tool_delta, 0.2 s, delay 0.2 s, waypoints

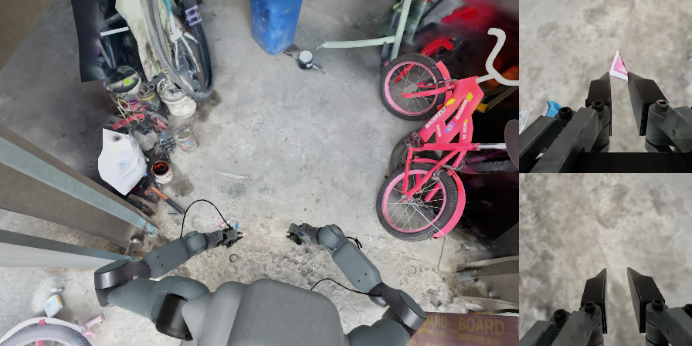R 139 1368 227, -51 84 17, 36 3 93, 19. L -88 1394 226, 64 73 23, 30 4 -95, 15. Camera 1454, 0 93 38, 100 0 0

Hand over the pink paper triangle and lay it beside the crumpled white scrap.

R491520493490498519501 L445485496511499490497
